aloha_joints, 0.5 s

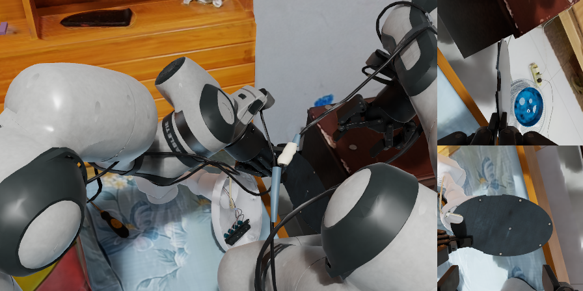R joints -13 -43 -41 -139 0 94 -23, 220 -439 250, 19 43 -88, -32 -83 -47, 89. L joints -32 -5 -23 -135 -55 143 20, 263 -310 169, -16 -59 -79, -52 -63 58, 7. Camera -353 52 915, 69 -25 -68, -34 -94 0
[-0.561, -0.094, -0.408, -2.350, -0.964, 2.488, 0.349, 0.07, -0.223, -0.747, -0.720, -2.430, -0.008, 1.645, -0.393, 1.00]

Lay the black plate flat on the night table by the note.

[-0.587, 0.057, -0.413, -2.231, -1.328, 2.573, 0.509, 0.00, -0.265, -0.839, -0.631, -2.395, -0.162, 1.735, -0.423, 1.00]
